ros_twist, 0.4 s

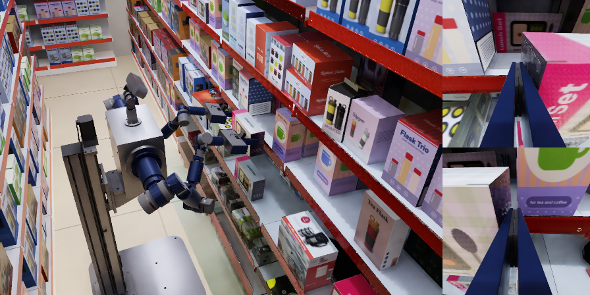R 624 -3 400, 96 2 -27, 1 -100 -2, 0. L 644 254 409, 96 -11 -25, -11 -99 2, 0. Base. Camera -141 -1387 1442, 32 76 -56, 92 -39 0

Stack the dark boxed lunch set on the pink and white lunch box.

right_twist: {linear: {x: 0.000, y: -0.004, z: -0.061}, angular: {x: 0.00, y: 0.00, z: -0.01}}
right_gripper: {position: 0.000}
left_twist: {linear: {x: 0.003, y: 0.002, z: -0.059}, angular: {x: 0.01, y: 0.00, z: 0.01}}
left_gripper: {position: 0.000}
cmd_vel: {linear: {x: 0.000, y: 0.000}, angular: {z: 0.000}}
